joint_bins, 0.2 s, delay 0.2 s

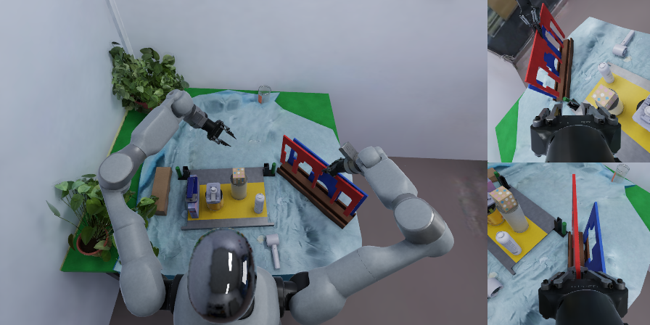R joints 81 44 -146 88 90 -17 -38, 554 -385 306, 40 31 -86, 70 -71 7, 8. L joints -41 -63 84 -52 -50 -28 70, 635 21 390, 1 -66 -75, -67 55 -50, 37. Camera -132 -40 1397, 55 1 -84, 2 -100 1

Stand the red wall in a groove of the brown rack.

123 120 133 125 122 127 127 0 128 128 128 128 128 128 128 94
